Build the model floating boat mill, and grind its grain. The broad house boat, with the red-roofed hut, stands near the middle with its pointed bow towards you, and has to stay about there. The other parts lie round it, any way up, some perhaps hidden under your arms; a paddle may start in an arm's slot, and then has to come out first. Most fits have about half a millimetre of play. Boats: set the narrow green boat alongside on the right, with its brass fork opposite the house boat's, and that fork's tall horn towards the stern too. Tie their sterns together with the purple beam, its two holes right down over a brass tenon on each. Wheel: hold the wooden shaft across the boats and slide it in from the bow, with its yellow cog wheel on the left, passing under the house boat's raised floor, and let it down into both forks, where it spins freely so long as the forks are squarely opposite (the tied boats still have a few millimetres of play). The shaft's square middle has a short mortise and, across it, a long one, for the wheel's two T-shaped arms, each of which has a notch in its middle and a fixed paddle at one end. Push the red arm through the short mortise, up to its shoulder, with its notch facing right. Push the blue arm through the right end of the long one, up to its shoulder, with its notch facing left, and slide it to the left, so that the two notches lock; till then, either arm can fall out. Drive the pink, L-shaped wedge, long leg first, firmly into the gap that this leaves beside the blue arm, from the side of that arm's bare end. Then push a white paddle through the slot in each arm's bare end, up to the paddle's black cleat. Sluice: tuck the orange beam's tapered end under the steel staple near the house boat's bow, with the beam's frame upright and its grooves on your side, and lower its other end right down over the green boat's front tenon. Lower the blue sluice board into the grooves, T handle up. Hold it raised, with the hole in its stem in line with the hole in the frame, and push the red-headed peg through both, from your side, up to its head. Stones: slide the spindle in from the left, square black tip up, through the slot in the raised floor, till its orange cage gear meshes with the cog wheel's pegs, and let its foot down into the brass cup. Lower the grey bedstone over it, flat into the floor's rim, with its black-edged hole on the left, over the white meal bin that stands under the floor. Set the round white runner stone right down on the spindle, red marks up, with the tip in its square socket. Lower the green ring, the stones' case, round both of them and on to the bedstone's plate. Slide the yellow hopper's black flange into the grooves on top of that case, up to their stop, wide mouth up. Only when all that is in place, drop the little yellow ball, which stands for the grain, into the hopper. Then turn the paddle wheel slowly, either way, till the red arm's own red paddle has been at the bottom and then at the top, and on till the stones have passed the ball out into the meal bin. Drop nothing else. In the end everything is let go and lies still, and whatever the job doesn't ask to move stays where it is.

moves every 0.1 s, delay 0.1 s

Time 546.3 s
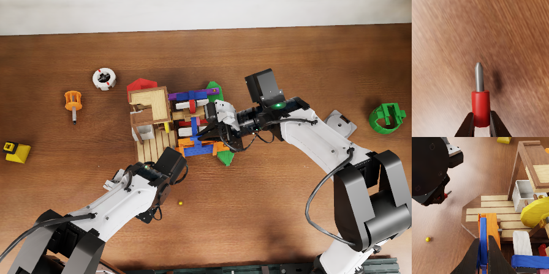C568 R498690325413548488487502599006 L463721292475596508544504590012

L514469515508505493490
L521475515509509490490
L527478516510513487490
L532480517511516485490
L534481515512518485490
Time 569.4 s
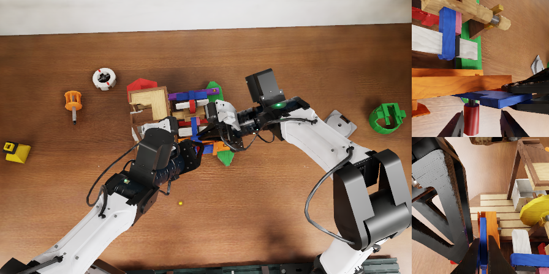C568 R499690325413548488487501599006 L498695320553564556573433508029

L507515478492506499500
L507512480493505498500
L507512480493505498500
L507512480494506498500
L506510483495505499500
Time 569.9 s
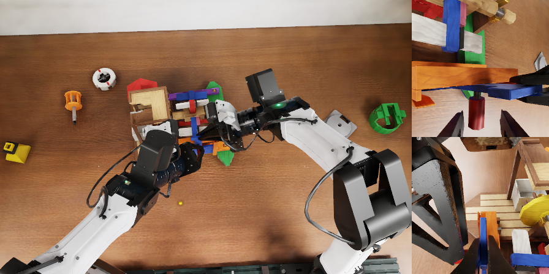C568 R499690325413548488487501599006 L498696318553565554574433509029

L505508486496504499500
L504505489497503499500
L504504492497503499500
L503503494498502499500
L503501496
L504501495499502499500
L505501495
L505502494498503499500
L505503493498503499500
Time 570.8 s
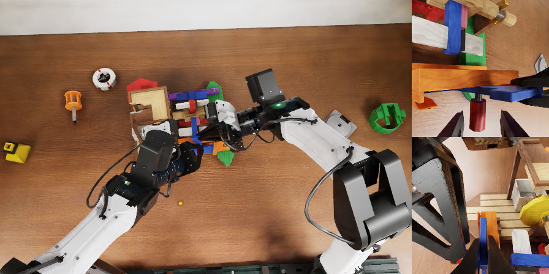C568 R499690325413548488487501599006 L498696319552565555574433509029

L506502493498503499500
L506502492498503499500
L506503492497504499500
L506503492497504499500
L507502492497504498500
L507502492497504498500
L507502492497504498500
L506502492497504498500
L506502492497504499500
L506502492498503499500
L506502493498503499500
L505502493498503499500
L505502493498503499500
L505502493498503499500
L505502493498503499500
L505502493498503499500
L505502493498503499500
L505502493498503499500
L504502494498503499500
L503502495498502499500
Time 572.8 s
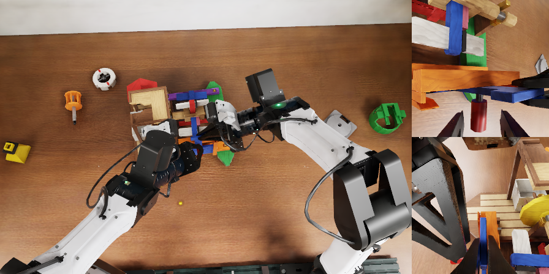C568 R499690325413548488487501599006 L498696319552565555574433509029

L503501496
L502501496
L502501496
L503503493498502499500
L505504491497503499500
L505506489496504499500
L506507487496504499500
